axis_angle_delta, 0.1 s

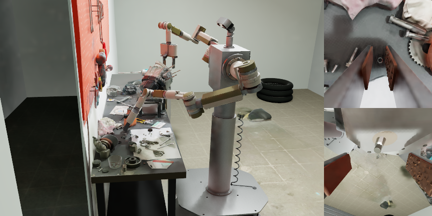R 308 -480 360, -2 -2 -100, 66 -75 0, 84. L 650 -83 24, 47 -12 -88, -25 -97 0, 18. Camera 609 1837 867, -10 -93 -34, -99 11 0

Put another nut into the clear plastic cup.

right position: 0.0 0.0 0.0; rotation: -0.21 0.81 -0.54 0.1
left position: 0.0 -0.1 -0.3; rotation: -0.20 0.98 0.09 0.4; gripper: 1.6
